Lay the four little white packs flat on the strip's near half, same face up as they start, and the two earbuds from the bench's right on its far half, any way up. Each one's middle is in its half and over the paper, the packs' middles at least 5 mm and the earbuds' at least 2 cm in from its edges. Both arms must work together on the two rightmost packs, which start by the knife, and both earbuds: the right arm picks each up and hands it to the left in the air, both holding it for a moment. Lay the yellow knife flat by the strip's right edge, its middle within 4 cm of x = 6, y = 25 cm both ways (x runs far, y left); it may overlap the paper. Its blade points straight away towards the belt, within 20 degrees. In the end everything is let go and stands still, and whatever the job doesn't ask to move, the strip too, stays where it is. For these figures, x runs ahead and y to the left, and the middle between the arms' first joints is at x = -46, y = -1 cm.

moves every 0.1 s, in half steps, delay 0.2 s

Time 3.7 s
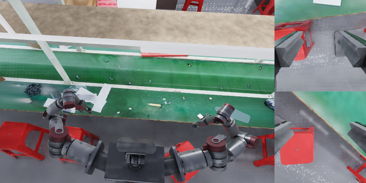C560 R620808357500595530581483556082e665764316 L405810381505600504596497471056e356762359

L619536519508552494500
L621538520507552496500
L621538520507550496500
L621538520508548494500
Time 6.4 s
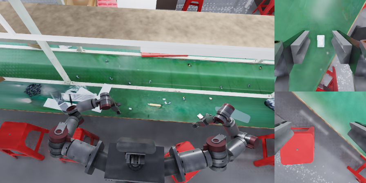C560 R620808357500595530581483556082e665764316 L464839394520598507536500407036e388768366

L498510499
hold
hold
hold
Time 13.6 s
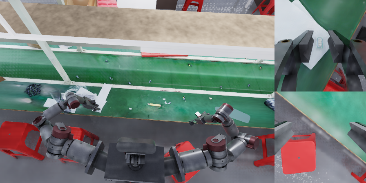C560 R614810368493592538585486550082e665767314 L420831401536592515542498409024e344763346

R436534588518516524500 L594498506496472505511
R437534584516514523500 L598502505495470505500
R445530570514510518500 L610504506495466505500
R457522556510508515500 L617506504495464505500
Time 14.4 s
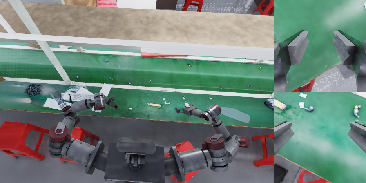C560 R595820396479580557594500534082e658778311 L461833404516596521586498448041e388766365

L612518500495472505500
L600518499497476503500
L569514499498484501500
L545508496498494501500
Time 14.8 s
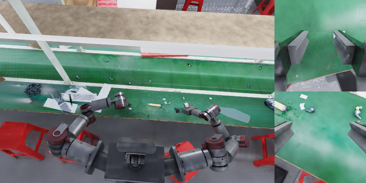C560 R595820396479580557594500534082e657779311 L480837406507598520595500468041e414762366

L519504499
L506500500
hold
hold
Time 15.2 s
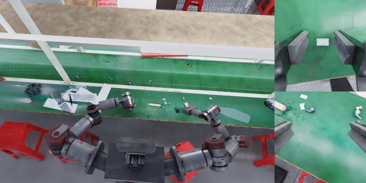C560 R595820396479580557594500534082e657779311 L488838405505598520597500474041e426759363

hold
L503508497
L504516493500498500500
L504520493
L501522496
L501512498
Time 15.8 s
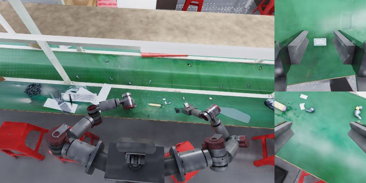C560 R595820396479580557594500534082e657779311 L489840405505598520597500474041e426759362

L499504498e495496505
Le494494507
hold
hold
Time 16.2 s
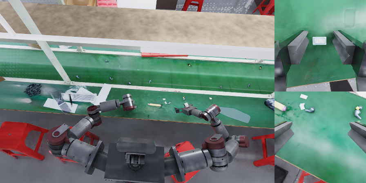C560 R595820396479580557594500534082e657779311 L489843404505598519597501474041e426760362

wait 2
L499504502
L499506502
L500506500
L499506502
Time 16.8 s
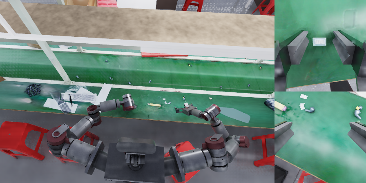C560 R595820396479580557594500534082e657779311 L489843404505598520597500474041e426760362

L499504502
hold
hold
hold
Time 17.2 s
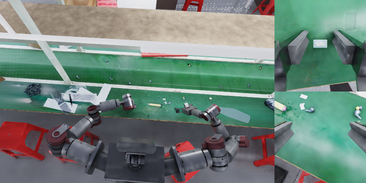C560 R595820396479580557594500534082e657779311 L489843405505598520597500475041e426760362

L500504500
L500506500
L501506498
hold
L500498500
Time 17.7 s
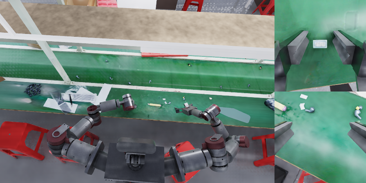C560 R595820396479580557594500534082e657779311 L489844405505598520597500475041e426760362

L500496500
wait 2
L500500500500500500476e493490509
L500500500500500500476e493490509
L499498504502500501484
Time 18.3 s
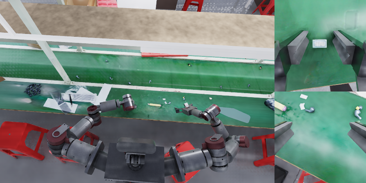C560 R595820396479580557594500534082e657779311 L489843405505598520597500474033e426760362

L500500500500500500495
L499502498500500500495
L499502498500498500495
L498500499500500500505
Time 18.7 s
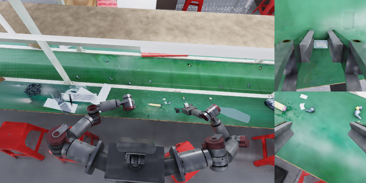C560 R595820396479580557594500534082e657779311 L490843405505598520597500474022e426759362

hold
hold
hold
hold
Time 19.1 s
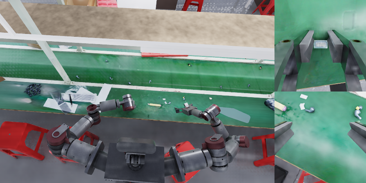C560 R595820396479580557594500534082e657779311 L490843405506598521597500474022e426759363

L500500500500500500520
L500500500500500500520
L500500500500500500514
hold
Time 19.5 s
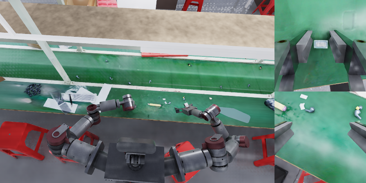C560 R595820396479580557594500534082e657779311 L490843405506598521597500474040e426759363

hold
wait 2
L499500496
L498500491
L498502493
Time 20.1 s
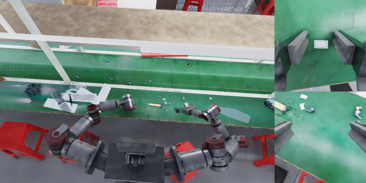C560 R595820396479580557594500534082e657779311 L489843405505598521597500475041e426759363

hold
hold
hold
hold
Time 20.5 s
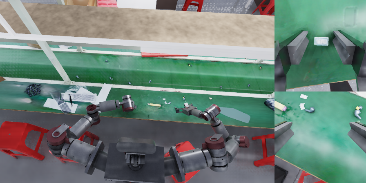C560 R595820396479580557594500534082e657779311 L489844404505598520597500474041e425759363

L500498500
hold
L500498500500500500475
L500500500500500500475
L500500500500500500484
L497498503500498500495
L498496499500498500495
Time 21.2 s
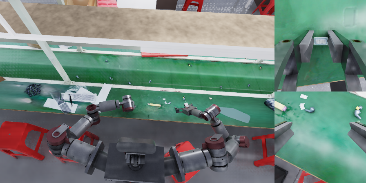C560 R595820396479580557594500534082e657779311 L489843404505598521597500474023e425759363

L500498500500500500494
L500498500500500500504
hold
hold
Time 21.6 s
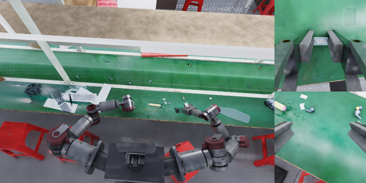C560 R595820396479580557594500534082e657779311 L489843403505598520597500475023e424760363

hold
R486502504499490502460 L500500500507500498500
R474506509501482502460 L500500500516500496500
R456510517501468502467 L496504499522502496500
R442516521501456502486 L496506499524502494500
R439514524501456504500 L495506496523500494500
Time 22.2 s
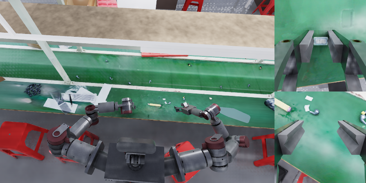C560 R591821397473579555590500544048e657779311 L490842403508596528597499475023e422762363

R439514524500458506500 L494504498524500494500
R437512524502458507500 L495506496524502496500
R438512522503458505500 L495506495524502496500
R438514522501458504500 L497504497520500495500
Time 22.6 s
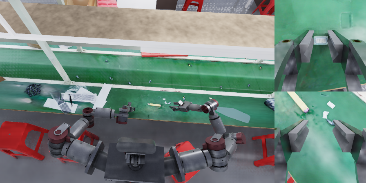C560 R577826402452577542567501574040e652780317 L490842403513587547597499475023e415770361

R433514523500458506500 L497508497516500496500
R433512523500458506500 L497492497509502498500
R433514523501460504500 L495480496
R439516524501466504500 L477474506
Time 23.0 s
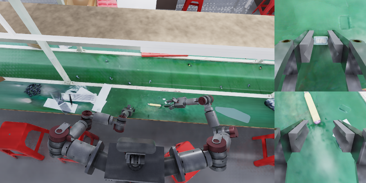C560 R565830407439575525539501592040e642779328 L489842403515581557597499475023e412774359

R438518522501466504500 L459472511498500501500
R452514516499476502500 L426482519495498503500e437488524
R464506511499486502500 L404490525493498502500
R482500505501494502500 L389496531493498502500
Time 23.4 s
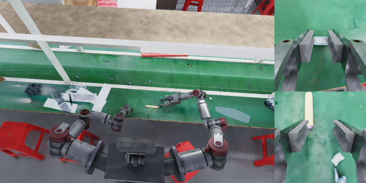C560 R554834411434574511516501599040e630776339 L481838404515582555597500474023e404773361

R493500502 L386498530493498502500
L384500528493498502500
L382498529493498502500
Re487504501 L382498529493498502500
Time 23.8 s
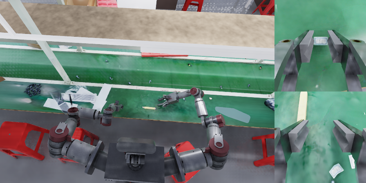C560 R552835412433574509513500599040e625775342 L458836410513585551597500474023e384770363

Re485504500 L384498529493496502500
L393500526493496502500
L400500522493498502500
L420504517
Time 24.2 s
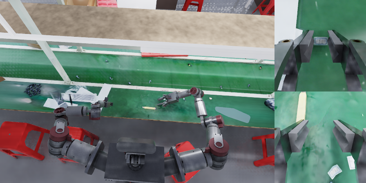C560 R551834412433573509514500599040e624775342 L436836415512588546597500475023e364765360

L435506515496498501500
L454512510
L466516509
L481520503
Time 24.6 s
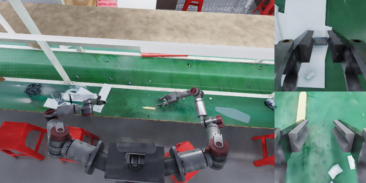C560 R551834412433573509514500599040e624775342 L423837418511589544597500474023e354761357

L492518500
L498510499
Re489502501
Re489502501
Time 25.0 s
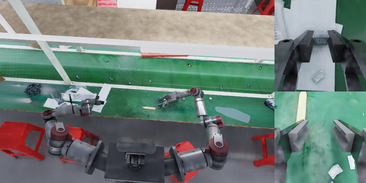C560 R551834412433573509514500599040e624776342 L421840419512589543597500475023e352761355

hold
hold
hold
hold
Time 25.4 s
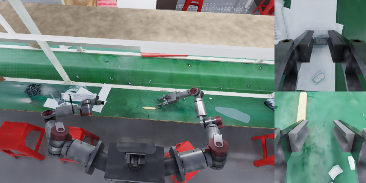C560 R551834412433573509514500599040e623776342 L421840419512589543597500475023e352761355

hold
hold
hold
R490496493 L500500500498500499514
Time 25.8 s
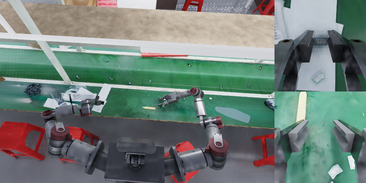C560 R551834412433573509514500599040e623776342 L421840419512589543597500475023e352761355

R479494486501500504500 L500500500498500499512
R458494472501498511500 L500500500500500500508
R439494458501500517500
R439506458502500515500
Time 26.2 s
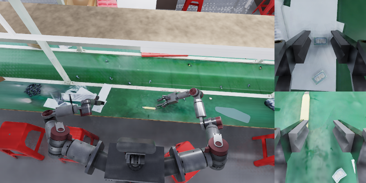C560 R547833409430571509513500599040e623779339 L420841418511590543597500475033e352761355

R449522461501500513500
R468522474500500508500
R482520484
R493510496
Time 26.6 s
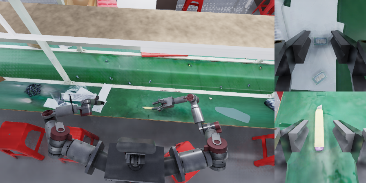C560 R537836401424565510513501599040e622785333 L420841418511590543597500475033e352761355

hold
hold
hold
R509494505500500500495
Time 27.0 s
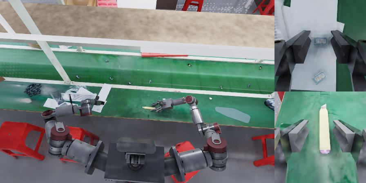C560 R536837401424564510513501599040e621786332 L420841418511590543597500475033e352761355

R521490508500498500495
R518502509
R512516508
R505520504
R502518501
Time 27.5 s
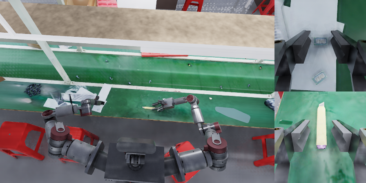C560 R539838402424564509512501599036e622786333 L420841418511590543597500475033e352761355

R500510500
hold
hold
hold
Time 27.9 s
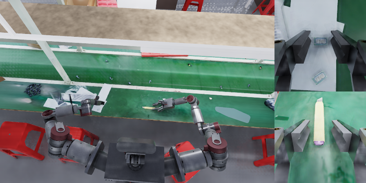C560 R539840403424564509513501599036e621786333 L420841418511590543597500475033e352761355

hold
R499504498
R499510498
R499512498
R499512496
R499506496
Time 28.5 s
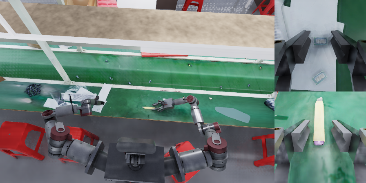C560 R539841403424564510513500599036e621786332 L420841418511590543597500475033e352761355

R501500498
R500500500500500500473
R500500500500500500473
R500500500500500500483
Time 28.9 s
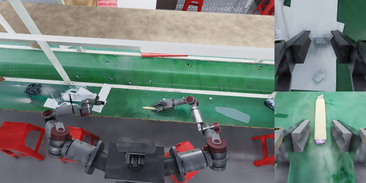C560 R539842402424564510513500599026e621786332 L420841418511590543597500475033e352761355

R500500500500500500491
R500500500500500500491
R500500500500500500491
hold
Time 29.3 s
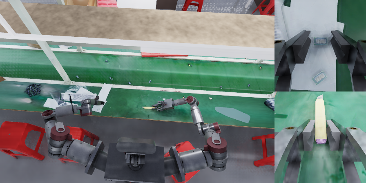C560 R539841403423564510513500599018e621786332 L420841418511590543597500475033e352761355

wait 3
R500486500 L500484500
R500472500 L500468500
R489462501502502499490 L510442501501504502500
R481456503507504498490 L519424499501510502500
R452468501515510492490 L557438495504532509500
R429482503522516488490 L589462488508550517500
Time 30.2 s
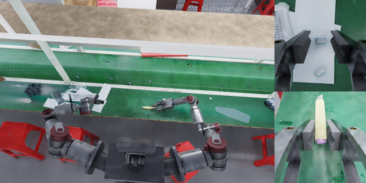C560 R537836402424564510514500599018e622787331 L421833418511590542596501473033e353759357

R402490499529516485490 L612478480507562519500
R392494501530520481490 L616484479507566521500
R405494498527516485490 L614484480507566521500
R418492498524510488490 L614486478507568521500
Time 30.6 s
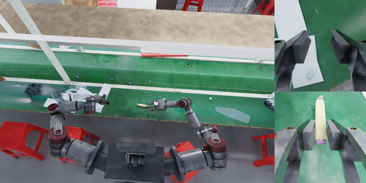C560 R519832404436569534529480594018e616791327 L442826414516590540573516434033e366755366

R446496499515508492490 L614486480507568521500
R463494498509504496490 L614486478509568521500
R484498500 L616484479509568521500
R492500498 L617484477506568523500
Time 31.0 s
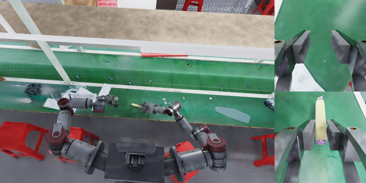C560 R508832403442568546532468589018e606793325 L461824410520591536533528410033e381751372

L610486479505560518500
L603490481506552516500e597478496
L585502485505538512500e586490489
L573510483502524507500
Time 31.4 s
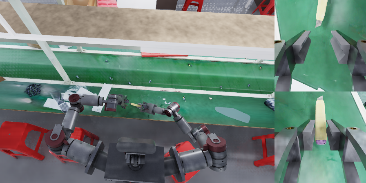C560 R507831404443567547533467588018e605794325 L486822406521593530478534409033e402744375

L548516493501512504500
L531514494
L513508497
L502504499
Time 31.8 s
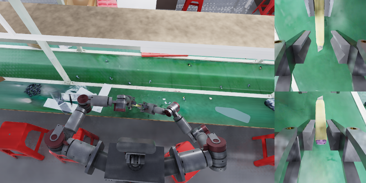C560 R507831404443567547533467588018e605794325 L496824404521593529468534412033e414743373

hold
hold
L503514505
L506530510
L507540510
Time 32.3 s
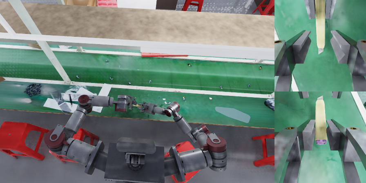C560 R507831404443567547533467588018e605794325 L497825404521593528467534412033e415743372

L507542512
L506536508
L507528506
L503514503500502500476
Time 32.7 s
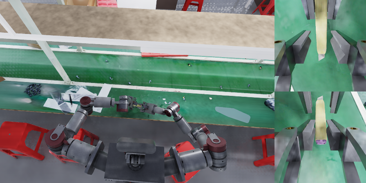C560 R507831404443567547533467588018e605794325 L499833407521593528467534412033e417746371

L500504500500502500476
L500502500500500500485
L500500500500500500491
L501500498500500500491
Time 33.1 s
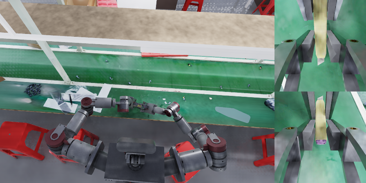C560 R507831404443567547533467588018e605794325 L499835407522593528467534412019e418748370

L500500500500500500491
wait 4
R500500500500500500518
R500498500500500500518
R500500500500500500514
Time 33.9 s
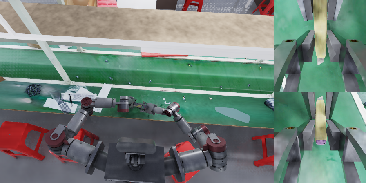C560 R507831404443567547533467588021e605794325 L499835407522593528467534412019e418748370

hold
hold
hold
hold
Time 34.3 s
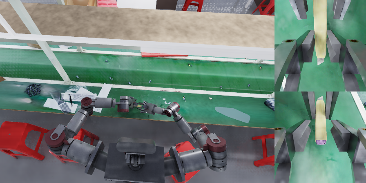C560 R507831404443567547533467588034e606794325 L499835407522593528467534412019e417748371

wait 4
R510488493 L489500509
R519478485 L476500520
R545470480 L457500534499502502490
R567462477498502499500 L447500541499504502490
R599480501491506502505 L441500533498518506490
R618502523489508503505 L437500524497534510490
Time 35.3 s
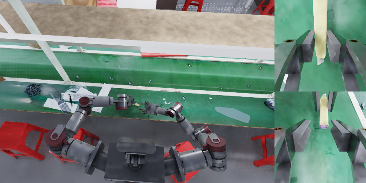C560 R514824399443567547533467588034e612793324 L492835414521594528464534413019e412747372

R633512531489510503500 L441498519495538511490
R633514531489510503500 L446496516495538511490
R631512531486510504500 L451496513497540512490
R631510531486510504500 L451496513497540512490
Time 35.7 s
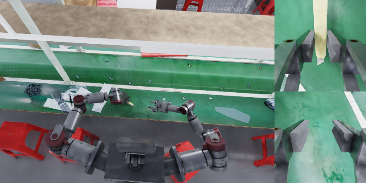C560 R539825404443569544539475589038e626792322 L480836416520596519436527428018e404745374

R631508531488510505500 L451496513495538511490
R629510530489510503500 L453496512497538512490
R631510531487512503500 L451498511496540513490
R627508530488510505500 L452498509496542513490
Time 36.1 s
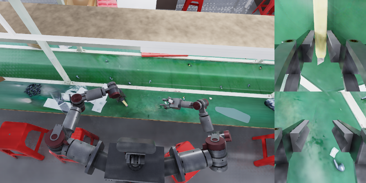C560 R565827411443571542545484588038e639787320 L470836418516598510414519452018e403743375

R627508530488510505500 L454498510496542513490
R629510530488510505500 L451500511496542513490
R624514531491508504500 L454504510497540512490
R622516532491510504500 L454510510497538512490
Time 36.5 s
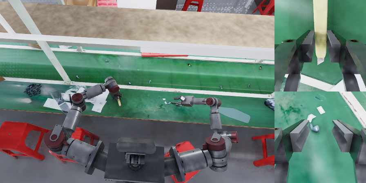C560 R592830416444573538550494586038e647781321 L458835421508600504402508483018e405741375

R603516527493508504500 L462514508497530510490
R583512521495506503500 L474518503498522508490
R556508516495504503500 L481524501498514506490
R532504511 L487528501497508503490
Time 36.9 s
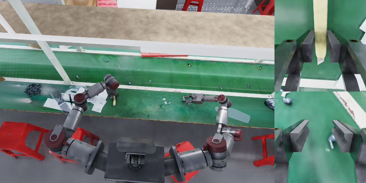C560 R611834421444574538554499584038e649776325 L451837423502600501400502506018e408742374

R515500506 L494526500
R503498503 L501526498
L502514499
L502504499
